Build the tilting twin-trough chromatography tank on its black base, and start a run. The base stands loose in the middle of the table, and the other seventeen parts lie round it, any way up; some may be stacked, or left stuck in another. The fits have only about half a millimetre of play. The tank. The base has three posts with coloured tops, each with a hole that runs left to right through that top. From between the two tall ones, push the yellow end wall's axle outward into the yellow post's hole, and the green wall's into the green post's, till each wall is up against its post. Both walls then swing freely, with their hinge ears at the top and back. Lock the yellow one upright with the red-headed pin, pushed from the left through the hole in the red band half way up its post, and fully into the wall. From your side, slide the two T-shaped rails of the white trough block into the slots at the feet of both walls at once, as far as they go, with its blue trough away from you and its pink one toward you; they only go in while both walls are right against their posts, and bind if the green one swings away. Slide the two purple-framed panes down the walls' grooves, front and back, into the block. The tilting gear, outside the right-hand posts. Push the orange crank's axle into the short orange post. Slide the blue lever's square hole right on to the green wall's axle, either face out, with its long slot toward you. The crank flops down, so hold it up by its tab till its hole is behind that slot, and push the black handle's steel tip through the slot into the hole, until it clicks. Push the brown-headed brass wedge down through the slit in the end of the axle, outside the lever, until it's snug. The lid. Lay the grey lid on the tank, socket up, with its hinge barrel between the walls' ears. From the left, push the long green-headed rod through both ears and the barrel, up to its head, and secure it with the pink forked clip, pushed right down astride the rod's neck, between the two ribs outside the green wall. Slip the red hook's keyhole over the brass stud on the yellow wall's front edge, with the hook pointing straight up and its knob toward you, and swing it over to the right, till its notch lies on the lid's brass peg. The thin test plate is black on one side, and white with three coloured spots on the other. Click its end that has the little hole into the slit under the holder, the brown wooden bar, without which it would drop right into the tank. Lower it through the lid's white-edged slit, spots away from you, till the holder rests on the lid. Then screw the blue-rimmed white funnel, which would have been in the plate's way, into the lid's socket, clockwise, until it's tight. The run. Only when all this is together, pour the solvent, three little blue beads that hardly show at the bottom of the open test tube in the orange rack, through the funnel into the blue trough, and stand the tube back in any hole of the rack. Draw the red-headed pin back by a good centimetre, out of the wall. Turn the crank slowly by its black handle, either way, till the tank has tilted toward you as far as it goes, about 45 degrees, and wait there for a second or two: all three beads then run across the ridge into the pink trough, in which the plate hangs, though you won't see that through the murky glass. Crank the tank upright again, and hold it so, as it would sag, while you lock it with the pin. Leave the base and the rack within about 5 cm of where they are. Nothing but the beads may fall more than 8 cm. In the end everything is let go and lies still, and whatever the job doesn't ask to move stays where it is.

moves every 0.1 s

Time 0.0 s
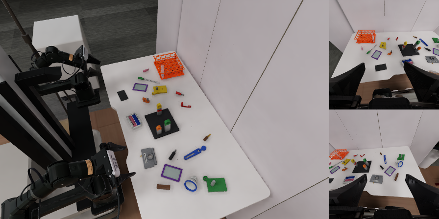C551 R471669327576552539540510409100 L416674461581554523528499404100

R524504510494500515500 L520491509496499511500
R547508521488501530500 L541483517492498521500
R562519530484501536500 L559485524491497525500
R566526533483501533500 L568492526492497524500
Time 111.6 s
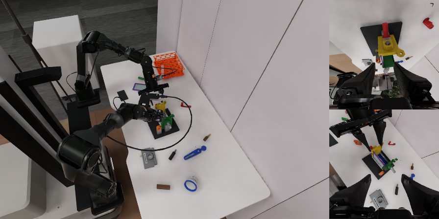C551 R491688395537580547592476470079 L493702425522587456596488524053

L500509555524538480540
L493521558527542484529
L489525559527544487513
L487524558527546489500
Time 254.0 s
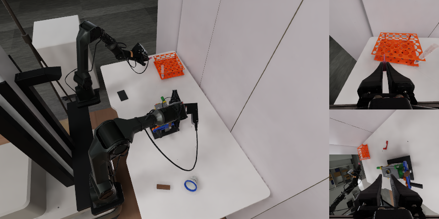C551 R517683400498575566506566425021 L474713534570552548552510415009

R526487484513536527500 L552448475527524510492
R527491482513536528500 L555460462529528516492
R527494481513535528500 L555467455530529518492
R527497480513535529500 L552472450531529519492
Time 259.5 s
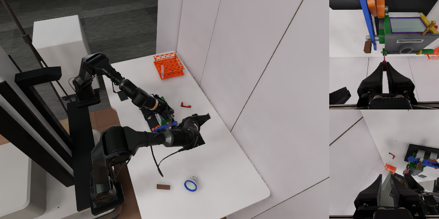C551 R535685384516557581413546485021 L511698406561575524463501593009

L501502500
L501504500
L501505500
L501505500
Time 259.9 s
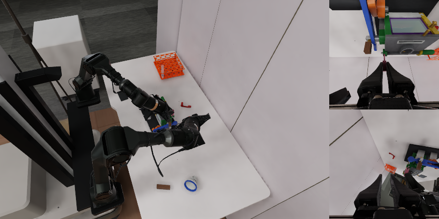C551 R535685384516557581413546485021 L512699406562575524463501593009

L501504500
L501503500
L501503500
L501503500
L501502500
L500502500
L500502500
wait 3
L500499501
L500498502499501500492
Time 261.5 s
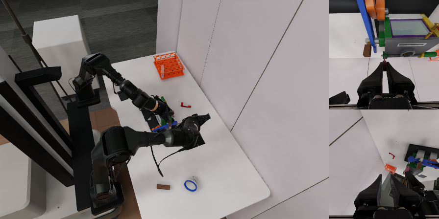C551 R535685384516557581413546485021 L512701406562576523464501593009

L500497500
L500498500
L500499500
L500501501
hold
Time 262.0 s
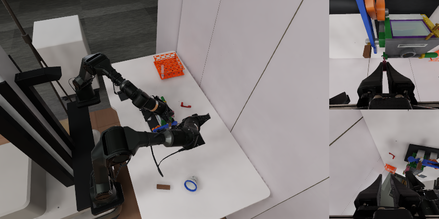C551 R535685384516557581413546485021 L512701406562576522465501594009

hold
L500498500
L500497500
L500498500
L500498500
L500498500
L500498500
L500498500
hold
L500498500
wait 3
L500502500
L499504499
L499507498
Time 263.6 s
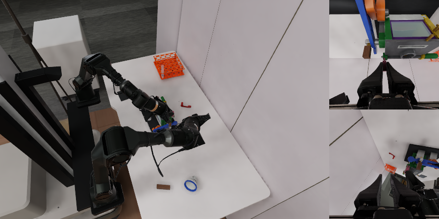C551 R535685384516557581413546485021 L512702406562575522464502593009

L499509498501501500492
L499509498
L500508498
L500506498
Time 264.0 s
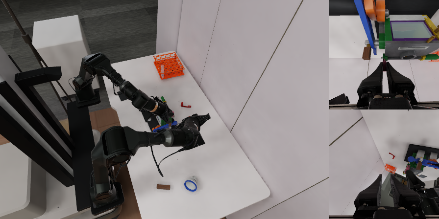C551 R535685384516557581413546485021 L512702406563575522465502593009

L500506499
L499506499
L499506499
L500506499
L500505499
L499504499
L499504499
L500504499
L500503499
L499503499
L499503499500500500514
L500503499500500500509
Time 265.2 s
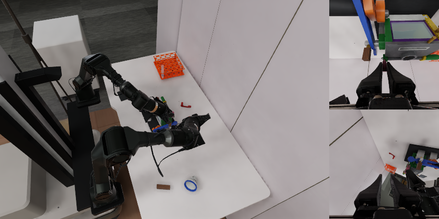C551 R535685384516557581413546485021 L512704406562575522465501594015

L500503499500500500506
L499497500
L500493500
L500493500
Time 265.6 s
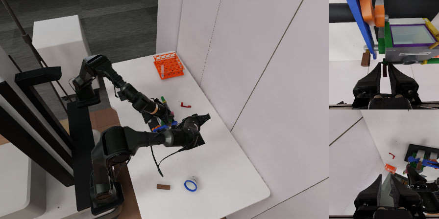C551 R535685384516557581413546485021 L511706406562575523465500594018

L500493500
L490481496
L480470492
L482475493
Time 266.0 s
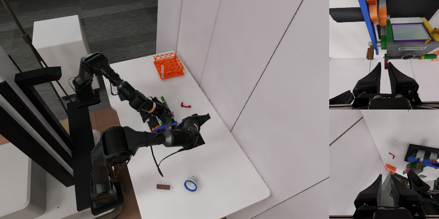C551 R535685384516557581413546485021 L509700403564574521467502594018

L488487498
L494498503500498502500
L496503505500498503500
L497502505500498503500
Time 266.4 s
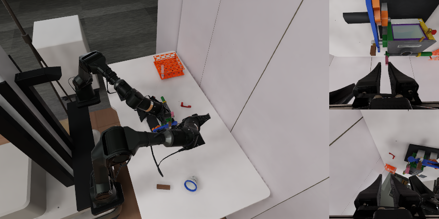C551 R535685384516557581413546485021 L507698402564574520467503594018

L498502505
L499500504
L500499503
hold
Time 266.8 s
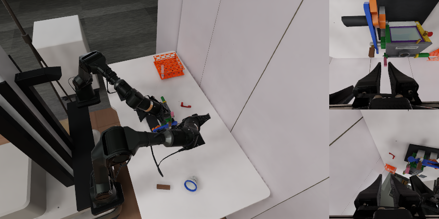C551 R535685384516557581413546485021 L506698403562575522466501594018

L501498500
L501498499
hold
hold
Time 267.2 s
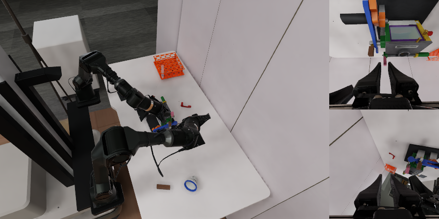C551 R535685384516557581413546485021 L507698403562575522465502594018

hold
hold
L505481504491494495513
L510462508483488491513
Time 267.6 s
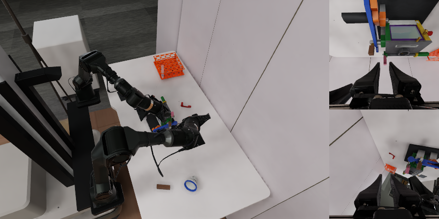C551 R535685384516557581413546485021 L507695404563575521463505593026

L515468515473476492507
L519484522466468494500
L518504526464463498500
L517515527464461500500
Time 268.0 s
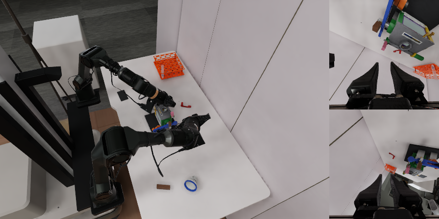C551 R535685384516557581413546485021 L511689411562577518439532572030

L518517525464461499500
L519521524464460499500
L519523524465460500500
L519523524465459500500
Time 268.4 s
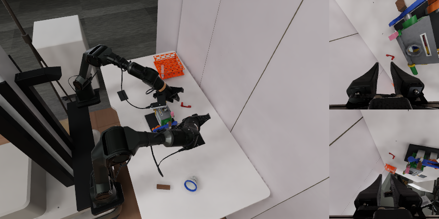C551 R535685384516557581413546485021 L517694421555582515417551522030

L519522524466459500500
L519521525466458500500
L519521526466458500500
L519521527467457500500
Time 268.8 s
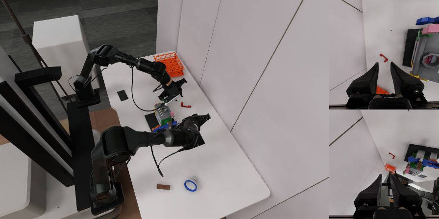C551 R535685384516557581413546485021 L521700431548587509420548464030

L519522528467457500500
L519523529468456500500
L518527530469456501500
L517530531469456502500
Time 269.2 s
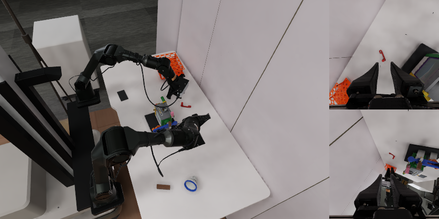C551 R535685384516557581413546485021 L526707443543590501455523414030

L508548524476464507500
L499564518483472511500
L497551508491484508500
L498530500495493504500
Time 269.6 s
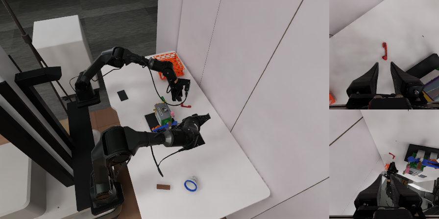C551 R535685384516557581413546485021 L526723449534594498481504402030

L502511498498497500500
L504503498
L503503499
L503503499
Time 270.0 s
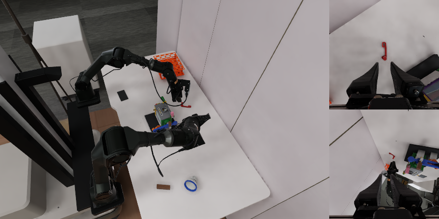C551 R535685384516557581413546485021 L526724449534594497482504402030

L503503499
L501504499
L500504499
hold
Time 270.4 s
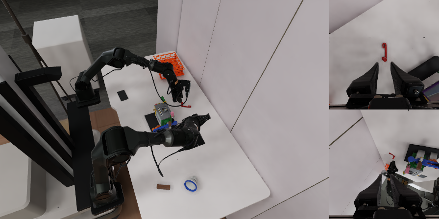C551 R535685384516557581413546485021 L527724449535594497483503402030

hold
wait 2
L502508498
L505514497
L506517497
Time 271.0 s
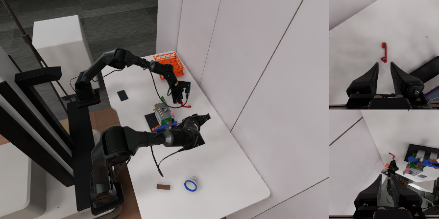C551 R535685384516557581413546485021 L527728449534594497483503402030

L507514497
L507509497
L506504498
L506503499
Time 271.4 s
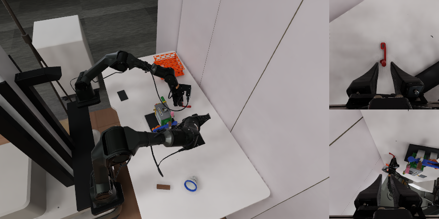C551 R535685384516557581413546485021 L528732448534594497483503402030

L506503500
L506505500
L505505500
L505504500
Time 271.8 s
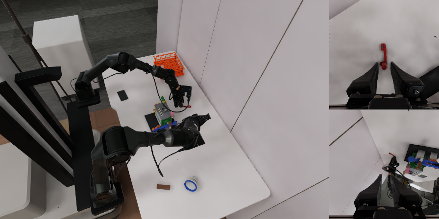C551 R535685384516557581413546485021 L529734448534594497483503402030

L504501500
L503499500
L503497500
L503497500
L502497500
L502498500
L502498500
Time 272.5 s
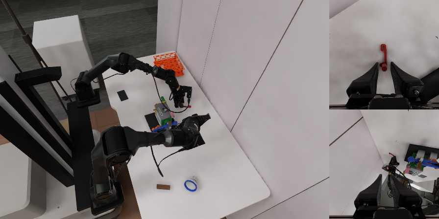C551 R535685384516557581413546485021 L530735448534594497483503402030

L502498500
hold
hold
hold
hold
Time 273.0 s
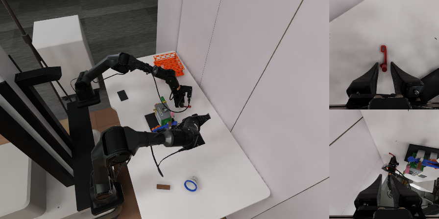C551 R535685384516557581413546485021 L530734448535594497483503402030

L499500500499501501470
L499500500499501501470
L499500500500501501484
L498501501500500501490
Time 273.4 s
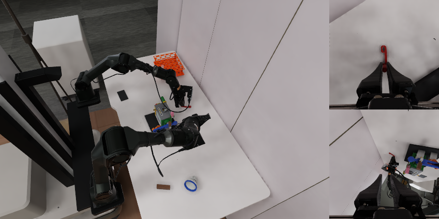C551 R535685384516557581413546485021 L530734447535594496482503402010

L498501501500500501490
L498501501500500501490
hold
hold
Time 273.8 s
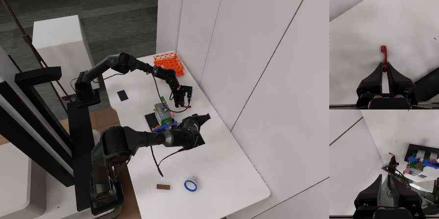C551 R535685384516557581413546485021 L530734447535594496482503402010

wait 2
R501506518498490490500 L498491501
R502512537495479481500 L498481502499499501490
R501517552494471473500 L483488511492494506490
R498518558494468470500 L470496520484489511490
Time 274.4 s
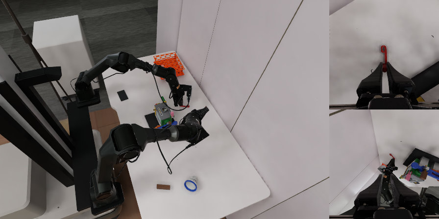C551 R536690395510558581428560466021 L527733448530595493485497401010

R494521558494467468500 L465495517473481511490
R491523558495467467500 L463491509466476510490
R487525558496467467500 L481468488467483498490
R485526558497467467500 L499447473471491486490
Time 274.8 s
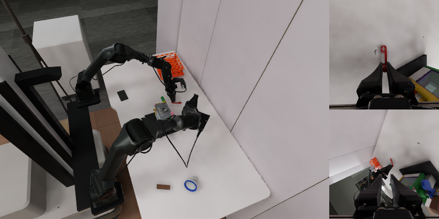C551 R534697412501560580463574445021 L516731453524593471509468406010

R480527558498467467500 L510442471483509474490
R477527558499467467500 L514447477493522466490
R483517538500478477500 L499461483494529465490
R492507519500488487500 L485471485490532467490
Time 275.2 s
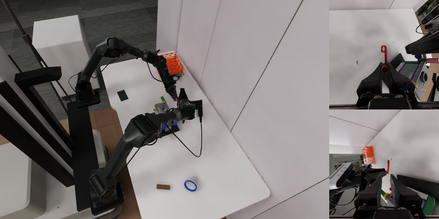C551 R527707431491562578510578439021 L518715443543573447475453415010

R499498506500496494500 L486481491492522478490
R504495501500499496500 L492487493495512488490
R504495501 L498491496498503495490
R504495500 L499494496
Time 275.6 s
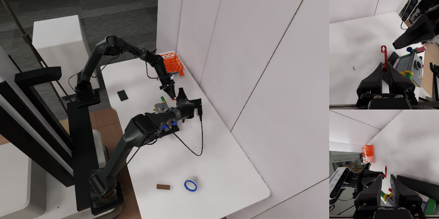C551 R527707432491563578513578439021 L515712442544564437458453422010

R503496500 L499495497
R502497500 L499495498
R501498500 L499495498
R500498500 L499497498
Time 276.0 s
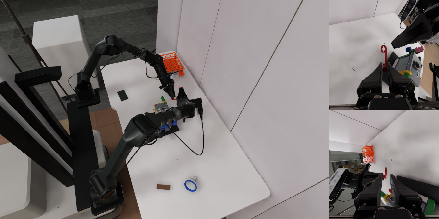C551 R527706432492563578515578439021 L515711442545563437457454422010

hold
hold
hold
R500504507
R499508512
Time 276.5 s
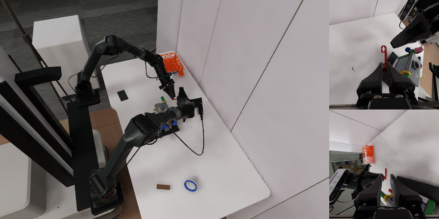C551 R528706433493562578515578439021 L515711442545563437457453423010

R500510515
R497513516
R495513514500499502500
R496510509
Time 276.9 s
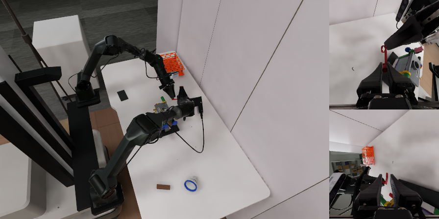C551 R528709437493562578515578439021 L515711442545563437457453423010

R496508508
R497507509
R496507510
R495509511
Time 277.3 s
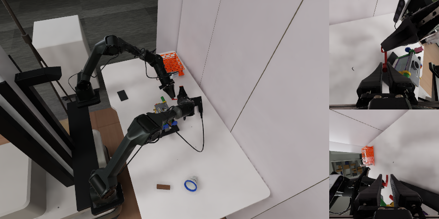C551 R528710438493562578516578439021 L515711442545563437457453423010

R495509509
R496507507
R496505504
R497504503
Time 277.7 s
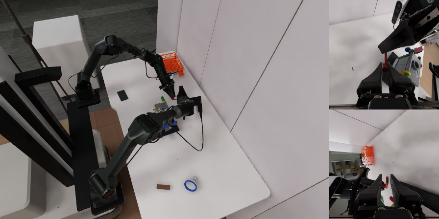C551 R528711440493562578515578439021 L515711442545563437457453423010

R497504503
R497504503
R497504502
R498503501
hold
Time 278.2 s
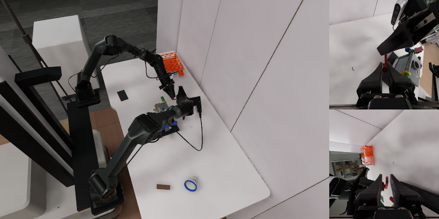C551 R527712440492562578515578439021 L515711442545563437457453423010

hold
R500500500500500500479
R500500500500500500479
R500499500500500500492
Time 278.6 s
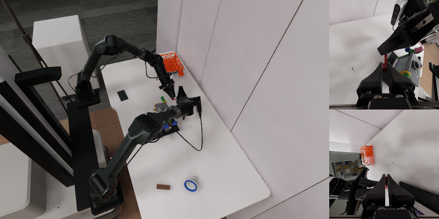C551 R527712440492562578515578439005 L515711442545563437457453423010

hold
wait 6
L500500500500500500514
L500500500500500500512
L500500500500500500509
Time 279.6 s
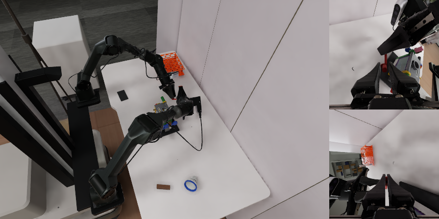C551 R527712440492562578514578439004 L515711442545563437457453423021

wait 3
L497495505
L493491510
L488485518
L485481524
